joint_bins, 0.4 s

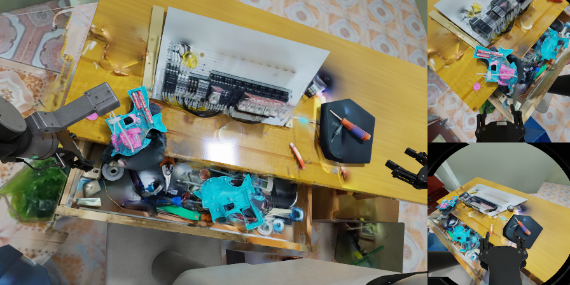R joints -54 29 78 -126 33 44 68, 258 -425 367, 75 32 -59, 37 -93 -3, 70. L joints -99 83 128 -118 -51 40 -26, 329 272 165, 18 -28 -94, -85 -53 0, 68. Camera 149 174 811, 29 -31 -91, -7 -95 30

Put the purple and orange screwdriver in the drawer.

128 128 128 128 128 128 128 255 119 166 125 142 167 85 73 251
